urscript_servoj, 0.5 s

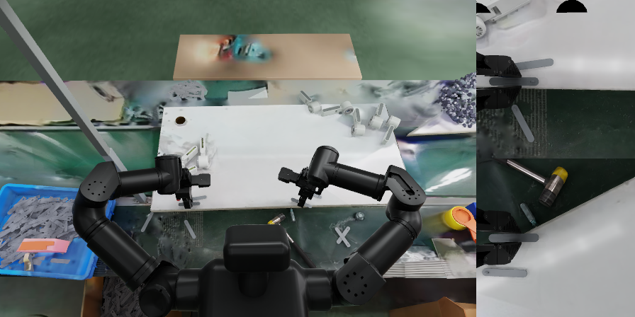R joints -97 -55 103 -115 -77 77 12, 392 -245 34, 0 0 -100, 91 -43 0, 15. L joints 54 134 37 -117 54 46 -36, 396 244 36, 0 0 -100, -100 -3 0, 15. Camera -98 33 1222, 52 0 -86, -2 -100 -1
servoj([-1.6857, -0.9609, 1.8033, -2.0092, -1.3480, 1.3405, 0.2037]) # right
rq_move(220) # right
servoj([0.9382, 2.3396, 0.6377, -2.0370, 0.9474, 0.7983, -0.6295]) # left
rq_move(220) # left

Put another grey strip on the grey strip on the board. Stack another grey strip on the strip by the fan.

servoj([-1.7880, -0.9925, 1.9454, -1.9821, -1.2105, 1.2540, 0.3606]) # right
rq_move(255) # right
servoj([0.9740, 2.3644, 0.6973, -2.0090, 1.0492, 0.8689, -0.5725]) # left
rq_move(255) # left
